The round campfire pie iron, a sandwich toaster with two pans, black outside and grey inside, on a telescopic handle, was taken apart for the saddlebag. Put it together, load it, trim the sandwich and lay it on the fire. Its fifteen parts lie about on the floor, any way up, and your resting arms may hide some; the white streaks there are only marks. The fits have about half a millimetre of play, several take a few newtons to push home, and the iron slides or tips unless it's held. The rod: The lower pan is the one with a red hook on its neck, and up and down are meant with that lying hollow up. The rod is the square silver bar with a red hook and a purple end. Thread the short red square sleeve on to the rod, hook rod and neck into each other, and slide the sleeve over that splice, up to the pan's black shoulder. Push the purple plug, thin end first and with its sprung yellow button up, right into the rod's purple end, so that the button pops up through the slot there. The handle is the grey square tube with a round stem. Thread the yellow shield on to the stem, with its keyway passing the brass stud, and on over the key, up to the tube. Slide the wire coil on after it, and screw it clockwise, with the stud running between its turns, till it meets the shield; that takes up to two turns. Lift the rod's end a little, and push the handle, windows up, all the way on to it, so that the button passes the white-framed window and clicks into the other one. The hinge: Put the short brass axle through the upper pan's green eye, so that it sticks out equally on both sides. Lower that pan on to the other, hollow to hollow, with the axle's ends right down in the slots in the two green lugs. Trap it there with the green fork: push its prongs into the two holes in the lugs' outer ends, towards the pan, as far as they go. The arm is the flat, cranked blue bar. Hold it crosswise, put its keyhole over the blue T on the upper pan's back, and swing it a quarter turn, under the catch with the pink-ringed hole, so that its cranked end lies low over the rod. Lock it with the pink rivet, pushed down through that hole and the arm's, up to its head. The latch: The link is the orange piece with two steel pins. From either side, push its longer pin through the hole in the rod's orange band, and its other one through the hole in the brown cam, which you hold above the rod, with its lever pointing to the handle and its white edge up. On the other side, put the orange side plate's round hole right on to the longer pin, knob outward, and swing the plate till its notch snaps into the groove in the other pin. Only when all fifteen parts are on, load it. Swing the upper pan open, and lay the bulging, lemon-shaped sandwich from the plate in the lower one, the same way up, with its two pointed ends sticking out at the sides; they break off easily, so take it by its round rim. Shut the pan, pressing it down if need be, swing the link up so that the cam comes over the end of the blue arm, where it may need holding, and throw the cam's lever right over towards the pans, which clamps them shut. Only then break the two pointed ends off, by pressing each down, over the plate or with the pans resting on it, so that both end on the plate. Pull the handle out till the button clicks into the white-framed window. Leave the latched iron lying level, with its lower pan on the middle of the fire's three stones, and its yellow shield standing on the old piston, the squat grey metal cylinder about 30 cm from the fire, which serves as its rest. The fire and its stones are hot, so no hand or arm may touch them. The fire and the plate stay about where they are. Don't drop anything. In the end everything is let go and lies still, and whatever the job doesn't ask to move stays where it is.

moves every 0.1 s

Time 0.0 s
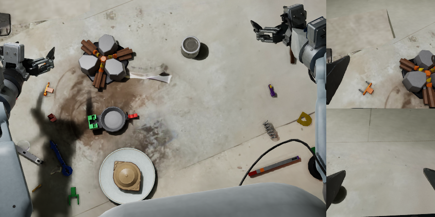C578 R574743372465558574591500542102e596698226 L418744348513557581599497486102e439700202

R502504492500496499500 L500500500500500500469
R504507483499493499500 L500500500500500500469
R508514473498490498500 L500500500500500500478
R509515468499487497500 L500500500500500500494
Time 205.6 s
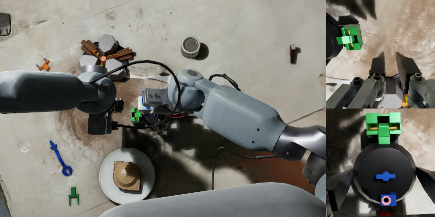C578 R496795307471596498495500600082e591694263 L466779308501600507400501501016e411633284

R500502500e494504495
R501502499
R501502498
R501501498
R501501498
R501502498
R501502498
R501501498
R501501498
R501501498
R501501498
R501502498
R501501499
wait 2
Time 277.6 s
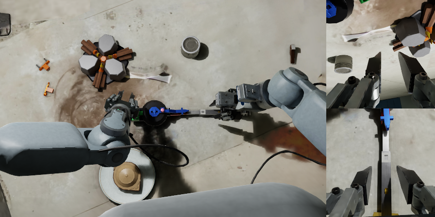C578 R541790310447585497495500600035e623681246 L477769320503581559403487522023e401656264

L475491511494487505500
L473487519494485504500
L472489520494485504500
L482493514498491502500
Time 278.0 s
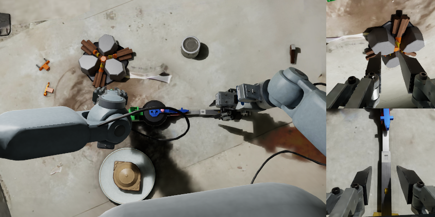C578 R541790310447585497495500600035e623681246 L465766324487586549402482505023e401654265

L483494515498490501500
L474498512494485501500
L482495516498490501500
L481496516498490501500
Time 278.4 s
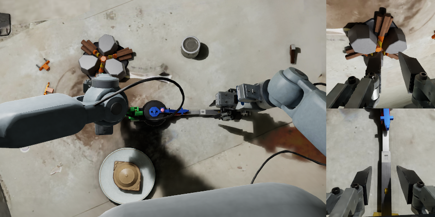C578 R541790310447585497495500600035e623681246 L457766327479588542402481492023e401653266

L473500513495486500500
L481497516498490500500
L479499514498490500500
L473503513496486499500
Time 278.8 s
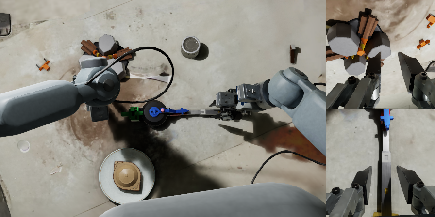C578 R541790310447585497495500600035e623681246 L446767330473592530405481475023e401652266

L478501514498489499500
L478502515498489498500e500494504
L474507514497486496500e500495503
L477503516499490499500
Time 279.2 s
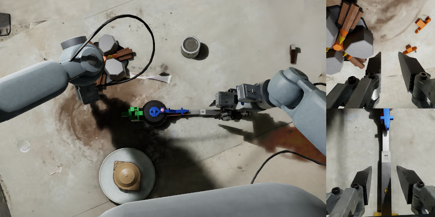C578 R541790310447585497495500600035e623681246 L438769334473594522410483461023e401651267

L477504513499489498500
L474508514498486495500
L477505513499489496500
L475507512499489496500
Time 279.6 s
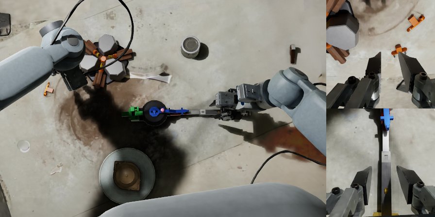C578 R541790310447585497495500600035e623681246 L427772338475596514417487446023e400652266

L475512513499487493500
L476508513500490496500
L476509512500490495500
L476513513500488492500
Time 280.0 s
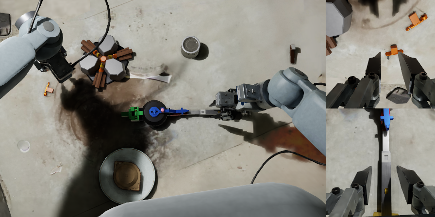C578 R541790310447585497495500600035e623681246 L418777342483598510425494434023e401653265

L475509511500490495500
L480510510500491496500
L487512511500492495500
L484512509500493496500
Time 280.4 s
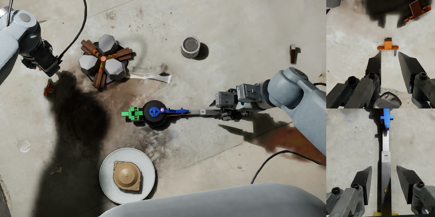C578 R541790310447585497495500600035e623681246 L411781344489599508433498426023e402655266

L486509507501494497500
L493509505501496499500
L499510504
L503509503
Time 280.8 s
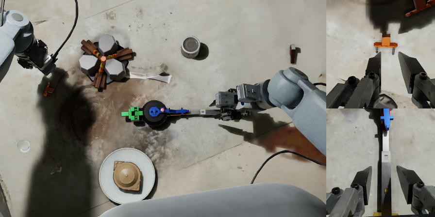C578 R541790310447585497495500600035e623681246 L407785346491599508437501422023e405657267

L500507502
L500507502
L502508502
L502508502
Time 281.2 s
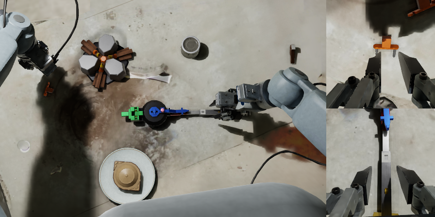C578 R541790310447585497495500600035e623681246 L406788346491599508437501422023e407659268

L501504502
hold
L502500502
L502500502
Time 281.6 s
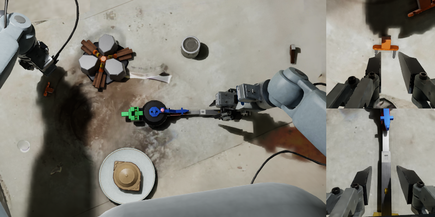C578 R541790310447585497495500600035e623681246 L406789346491599508437501422023e408660268

L501500501
L500500501
hold
L502507501500502500500
L504513501500504500500
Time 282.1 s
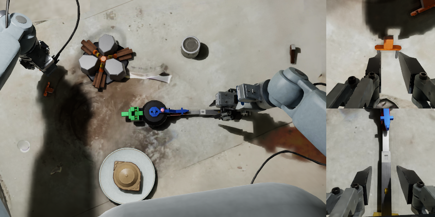C578 R541790310447585497495500600035e623681246 L406790347491599509436501423023e408660269

L502511498
L499509498
L498509500
L501508499
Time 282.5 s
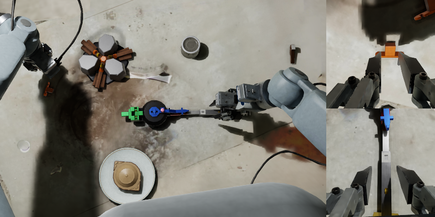C578 R541790310447585497495500600035e623681246 L407794347491599509434501425023e412662270

L499507499
L498507500
L499506500
L499506500
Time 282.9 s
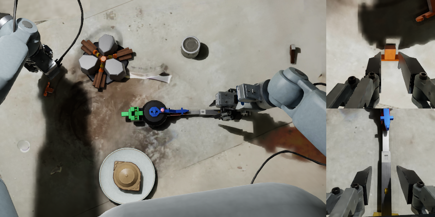C578 R541790310447585497495500600035e623681246 L407797347491599509434501425023e414664271

L499507500
L500507500
L499504499500500500477
L499501499500500500477
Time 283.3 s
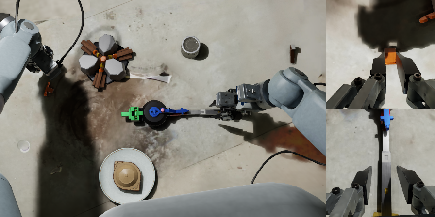C578 R541790310447585497495500600035e623681246 L407799347492599509434501425014e416665272

L499500499500500500487
L499500499500500500487
L499500499500500500487
hold
